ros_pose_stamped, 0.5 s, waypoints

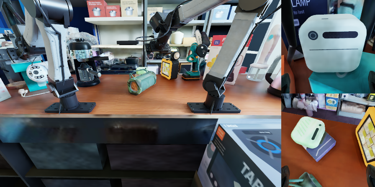R 325 -87 190, 74 16 -65, 22 -97 1, 98. L 185 650 201, 40 89 -22, 91 -41 0, 97. Camera -418 -10 279, 90 2 -43, 2 -100 -1
right_pose: {position: {x: 0.3246, y: -0.0874, z: 0.1899}, orientation: {x: -0.904, y: -0.104, z: -0.413, w: 0.042}}
right_gripper: {position: 0.0975}
left_pose: {position: {x: 0.1848, y: 0.6500, z: 0.2007}, orientation: {x: -0.654, y: -0.426, z: -0.525, w: 0.339}}
left_gripper: {position: 0.0970}

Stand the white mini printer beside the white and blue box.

right_gripper: {position: 0.0978}
left_pose: {position: {x: 0.1954, y: 0.6644, z: 0.2129}, orientation: {x: -0.648, y: -0.415, z: -0.540, w: 0.342}}
left_gripper: {position: 0.0982}
